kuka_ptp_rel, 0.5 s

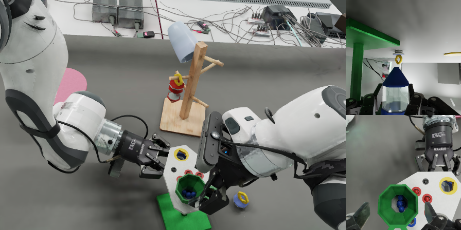R joints 77 -2 -2 -141 -1 164 6, 150 30 222, 13 40 -91, 94 -33 0, 85. L joints -23 29 -12 -135 -100 114 -17, 269 38 106, -32 -92 -25, 95 -32 -4, 41. Camera -116 197 787, 63 -19 -75, -13 -98 14

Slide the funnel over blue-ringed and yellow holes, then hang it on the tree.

R: PTP_REL {A1 -0.02, A2 0.31, A3 0.02, A4 -0.14, A5 0.08, A6 0.57, A7 -0.05}
R: GRIP(84.9)
L: PTP_REL {A1 0.04, A2 0.02, A3 0.09, A4 0.14, A5 0.31, A6 -0.57, A7 0.52}
L: GRIP(0.8)
